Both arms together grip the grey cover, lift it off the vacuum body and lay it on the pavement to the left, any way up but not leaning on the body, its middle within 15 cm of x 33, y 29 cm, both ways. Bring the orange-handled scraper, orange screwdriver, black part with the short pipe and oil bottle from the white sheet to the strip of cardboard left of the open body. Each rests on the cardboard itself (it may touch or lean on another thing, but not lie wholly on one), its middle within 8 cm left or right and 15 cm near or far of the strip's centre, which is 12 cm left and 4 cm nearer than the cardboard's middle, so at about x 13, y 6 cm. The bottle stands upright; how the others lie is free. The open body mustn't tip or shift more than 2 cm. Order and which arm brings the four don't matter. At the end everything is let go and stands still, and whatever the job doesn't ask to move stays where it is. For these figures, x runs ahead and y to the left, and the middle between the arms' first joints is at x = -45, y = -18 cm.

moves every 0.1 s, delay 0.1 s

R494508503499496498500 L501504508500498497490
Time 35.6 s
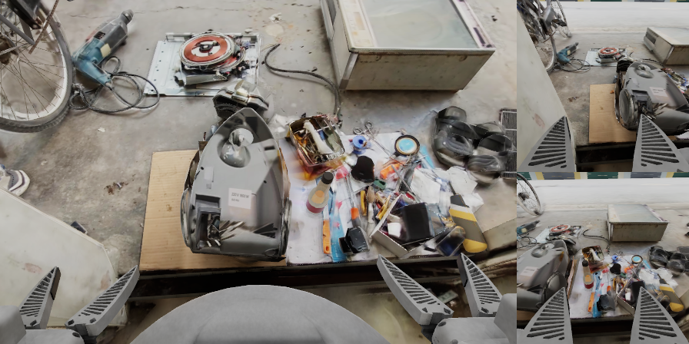C561 R567621277501560580600501499119e551578129 L434628273503563578600498498119e433575127

R488516506498493496500 L501508516501497494489
R479528511497488493500 L503514531502494489465
R474536514495484491500 L504519543502492484471
R472538516495482491500 L504521550502491482460
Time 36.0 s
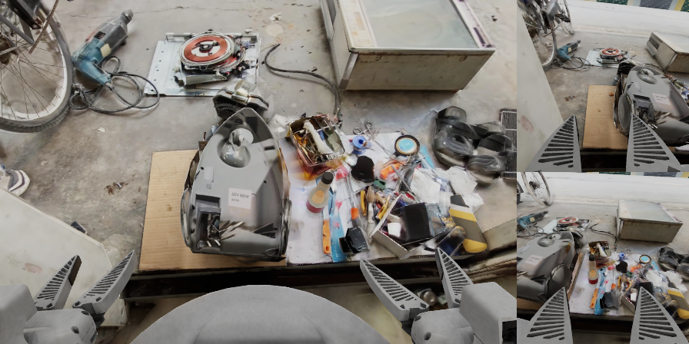C561 R560630280495563577599495511119e558581133 L434633281504562578599487505083e437582134

R473538517495482490500 L505520552503491482473
R474538517496483490500 L509520551503491482460e516523543
R476537518496483490500 L510520550503491482474e512518540
R476537518496483490500 L508521545503490482485
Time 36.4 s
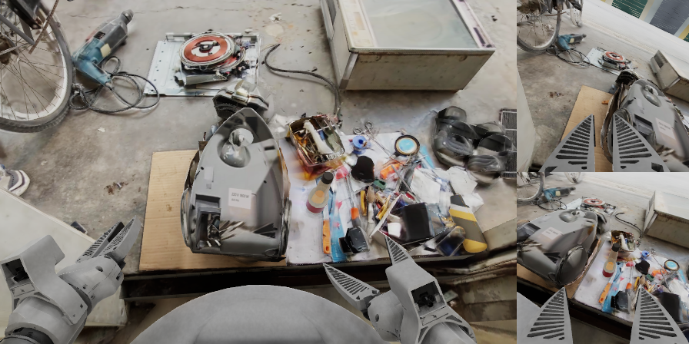C561 R548646285484570570592485536119e574588146 L437643300509558581591463516023e446593152

R477537519496483489500 L511520542504489480500
R478537520496483489500 L514521540503489480493e514508528
R479535522496483489500 L516522539503490480495e506507527
R480530522498487491500 L511523535502490482500
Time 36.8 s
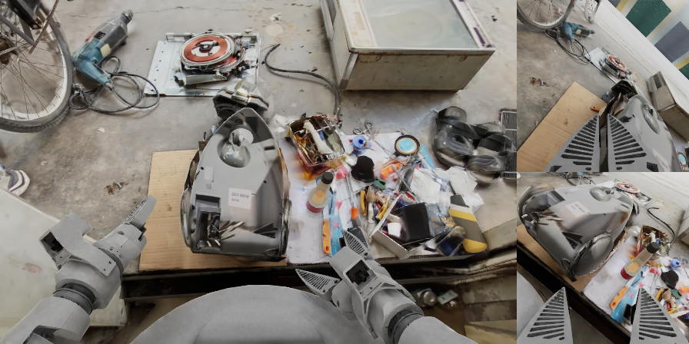C561 R534663290477578559577478560119e583593164 L443652316512552585574439527010e453597165

R481525523499490493500 L512521533502490483500
R476521520500495497500 L513515529503492485500e500504521
R475516521 L511511525503494487500e491504515
R478511514 L502511514500496493492
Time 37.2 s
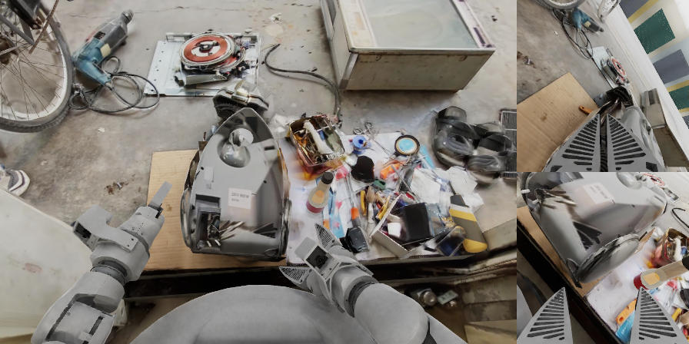C561 R525674297476581554568474569119e582596179 L449660329513546588554423533008e455599174

R485507510 L501506510500497496492
R493503506 L500502506e492501502
R497500503 L501500503e491501499
R500499502 L497502498
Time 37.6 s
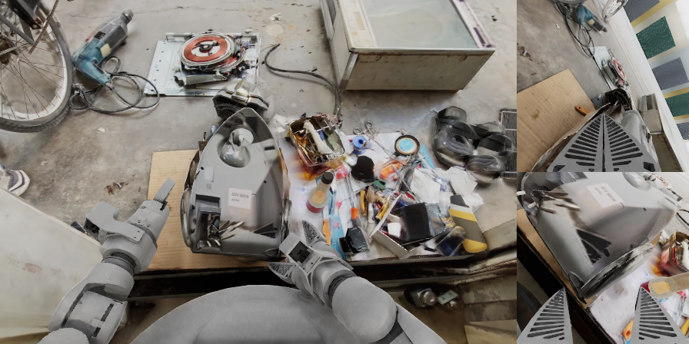C561 R520677299476581554568474569119e577598182 L450662332513545588549419534000e453599177

L499502498
hold
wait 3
R497503502 L503503499
R493506503500499499500 L506505497
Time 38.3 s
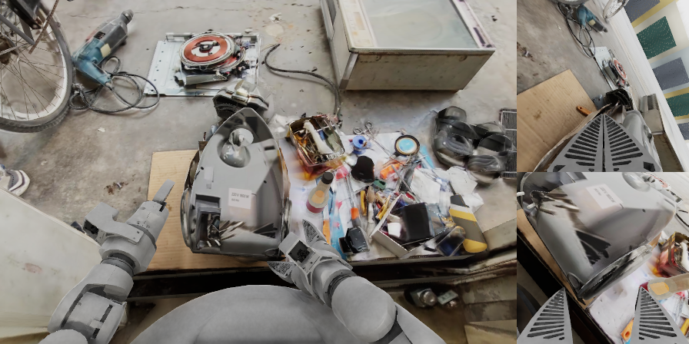C561 R519677300476580555568473569119e577598182 L449663332513545588549420534000e451600176

R490505505 L509507496e490500494
R489503507 L509508496e486500493
R489500506 L503508493
R490497504 L504504494
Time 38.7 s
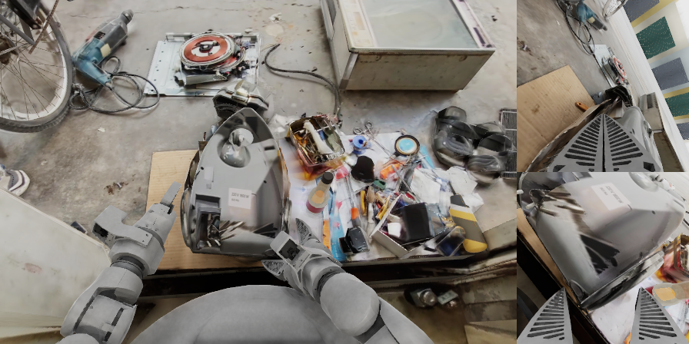C561 R515679302476581554567473569119e574599184 L453664331513545588549419534000e449600174

R493495503 L507500496e489500494
R494494502 L507499497e484500494
R494492501 L501502494
R493492501 L503501494
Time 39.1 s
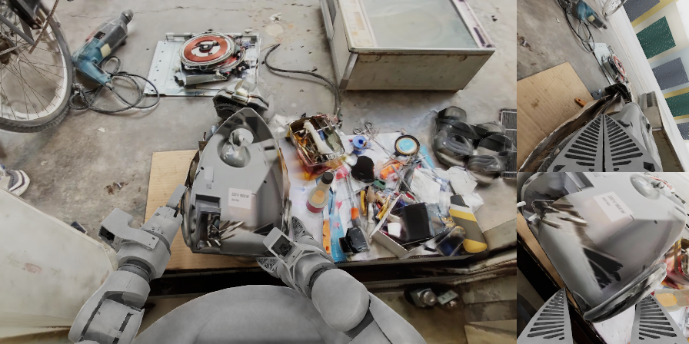C561 R513678303477581554567473569119e572599186 L456664330513545588548419534000e446599172

R492491502 L507500495
R490490502 L510500496e489499496
R487489501 L512501496e485499497
R484489501 L512501495
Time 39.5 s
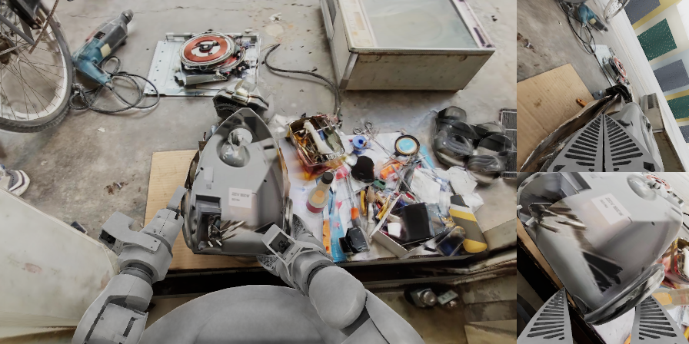C561 R513676303479581554567472568119e571599188 L456664328511545589549420535000e444599171

R485491501501498503500 L513503495
R486492501501498503500 L513502496
R486493501501498503500 L514502497
R486493501501498503500 L514502498
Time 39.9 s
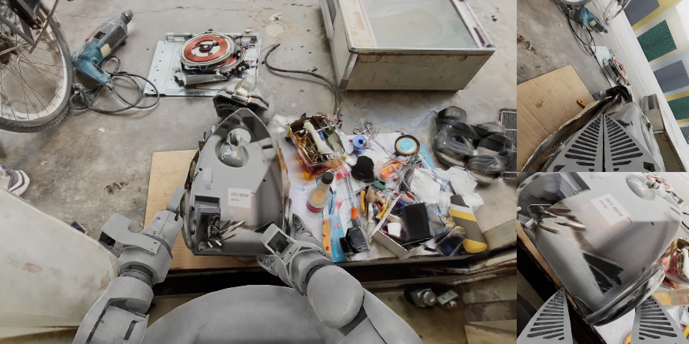C561 R513675303480582554567471568120e571599188 L455664328510545589549420535000e442599170

R486493501501498503500 L514502498
R486493501501498503500 L514502498
R486493501501498503500 L514502498
R486493501501498503500 L514502498
R485486500501499503500 L514495498500503498500
R484478500502500504500 L514488499500504498500
R483471500503500504500 L514480500500505498500
R482467500503500504500 L515476499500506498500e487499498
R482463500504500505500 L515471499501506498500e485499497
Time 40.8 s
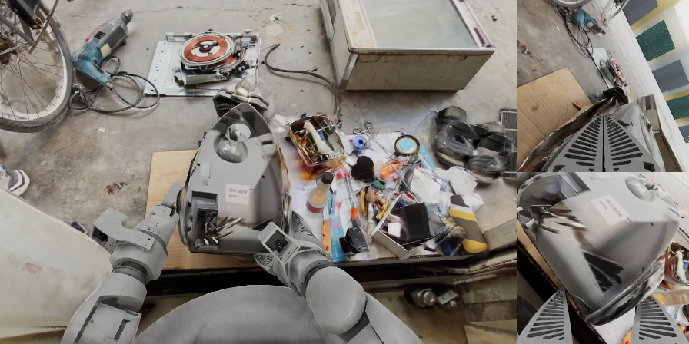C561 R512669303480580556569471567120e570600187 L455657329511544589549420534000e441599169

R482461500504500505500 L515470499501506498500
R483460500504500505500 L517469499500507497500
R482459500505499505500 L516469499501507498500
R482461501505499505500 L516470500501506498500
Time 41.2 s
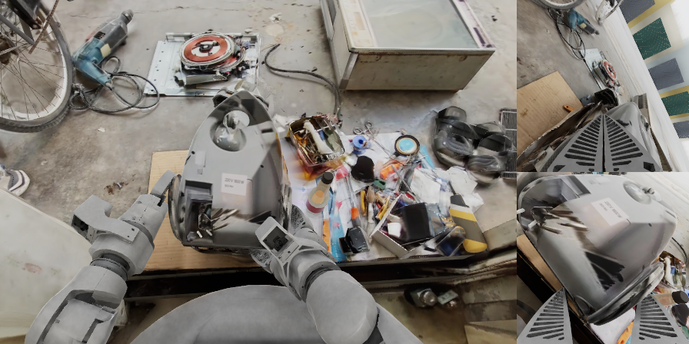C561 R510656302480577560571470563120e569600186 L454644329514543589549418531000e437598168

R482466500504499505500 L516472500501506498500
R482474497502498505500 L517478500501505498500
R481479494502498505500 L516482499500505498500
R479485500502497505500 L512487503500504499500
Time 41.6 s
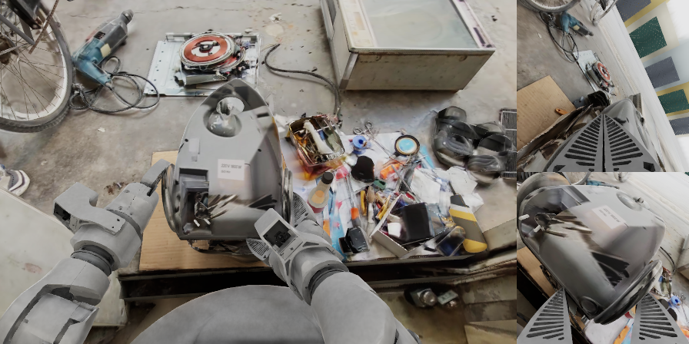C561 R509644304478573565573468561121e564600183 L453635330516542589549418529000e435598169

R476488508502496505500 L509490508500503500500
R467488521502494506500 L498490518498500500500
R459487530503493506500 L489490526497498501500
R453486538504492507500e473499525 L483488533497497502500
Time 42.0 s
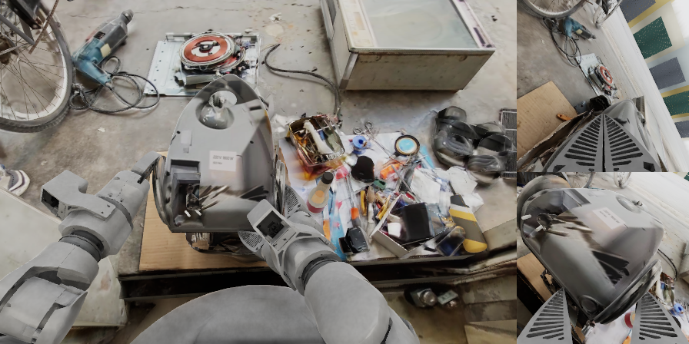C561 R503642309474571566572469562121e561600186 L448632335513545589550420533000e435599175

R448487541503492507500e469497528 L478488536496496502500
R444487542503492508500 L475488537495496503500
R443486542504492508500 L474487537495496503500
R442487536504492508500 L474488531495495504500
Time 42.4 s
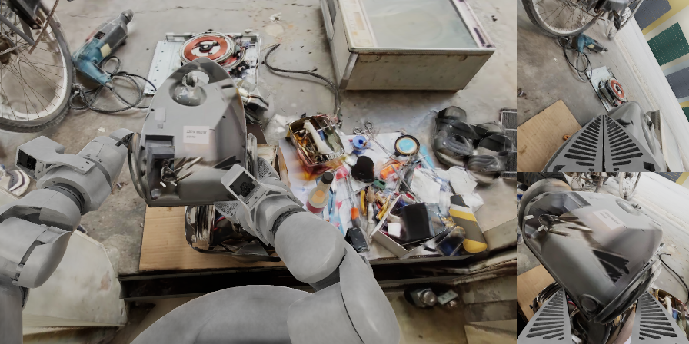C561 R489642326466567566570471566121e551599197 L432630347500552585549426546000e433599192

R442487530503493508500 L474489527494495504500
R443488518502493509500 L474491517494495504500
R444488510502493510500 L476492510494496505500
R444494503500493511500 L476497504492496507500e508493527
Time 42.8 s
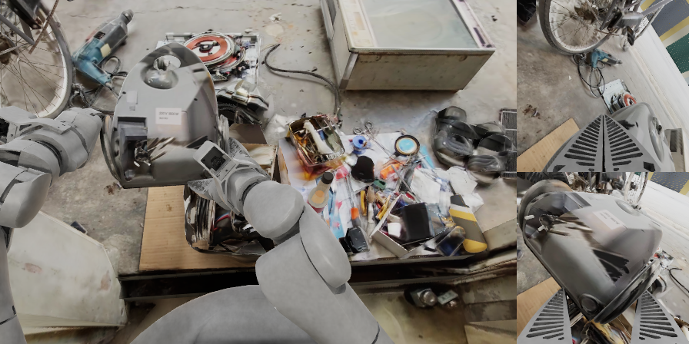C561 R473642337458563565568474569121e542596206 L415628354487560579548434558000e432596207

R442497500499493512500 L475499502490496508500e512491530
R445500500498495512500 L480501504489496507500
R446501499497495513500 L480504505488495508500
R451501498497496511500 L484509505487495506500e532483541
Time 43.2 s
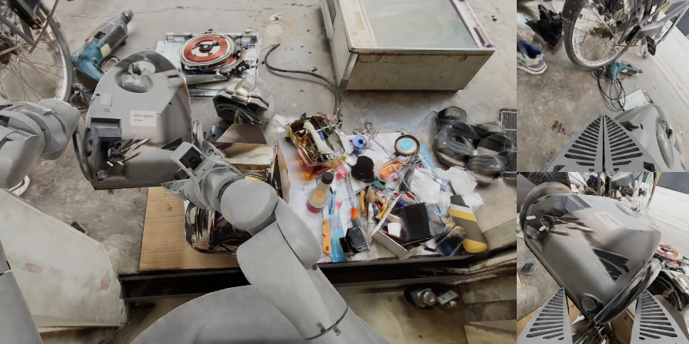C561 R456647338448560560566484573121e535593209 L399629353470569566548451573000e434592218

R462503500497497508500 L496511507488497503500
R466505497497500506500 L501515509488499502500
R466506493497502505500 L499522506488499501500
R464510487497505504500e484492498 L498527505487501501500
